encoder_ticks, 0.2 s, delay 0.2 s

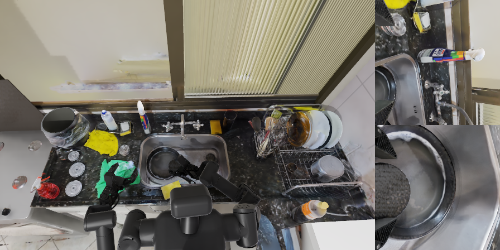R joints -26 -24 48 -112 -40 57 -7, 450 84 85, 47 60 -65, 78 -62 0, 91. L joints 33 18 52 -157 44 55 -24, 370 331 316, 91 -27 -30, -28 -96 1, 108. Camera -93 9 1408, 55 -2 -84, -4 -100 0
1747,1772,2593,769,1596,2692,1963,91,2425,2258,2635,262,2551,2678,1771,108

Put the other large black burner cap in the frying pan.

1626,1844,2703,948,1665,2626,2116,72,2425,2258,2635,262,2551,2678,1771,108
